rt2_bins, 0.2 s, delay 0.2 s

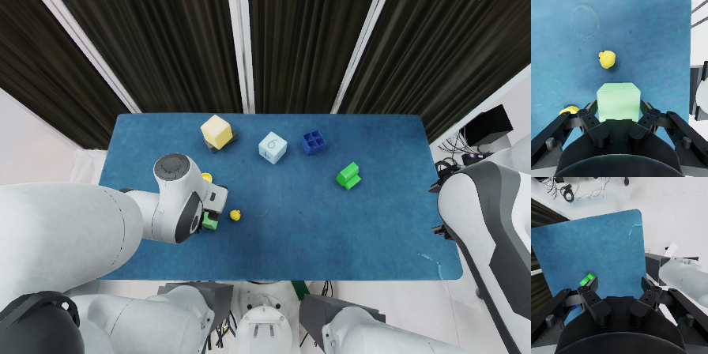R 301 -339 287, 0 0 -100, -100 4 0, 85. L 284 230 54, -5 1 -100, -99 10 5, 85. Camera 114 21 851, 37 4 -93, 12 -99 0

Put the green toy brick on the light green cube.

0 128 128 128 128 128 128 0 137 110 141 128 122 121 0
